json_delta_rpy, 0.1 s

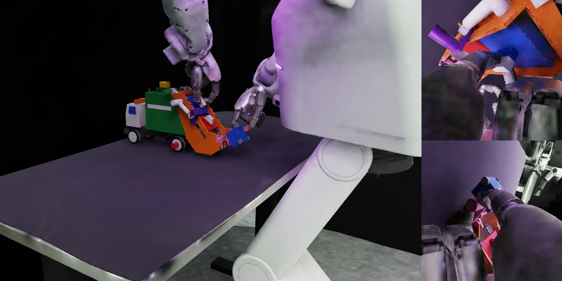R 306 -65 75, -45 70 -56, -79 -4 61, 12, tips -36 -85 195, -33 -103 194, -18 -75 99, 1 -78 91, 19 -87 80. L 421 8 150, 34 2 -94, 4 -100 -1, 10, tips -39 86 193, -38 104 193, -17 75 101, 3 76 93, 21 82 84. Camera -227 922 338, 54 -80 -26, -83 -56 0

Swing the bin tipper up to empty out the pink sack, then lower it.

{"right": {"position": {"x": -0.2, "y": 0.1, "z": -0.9}, "grip": 0.00}, "left": {"grip": 0.00}}
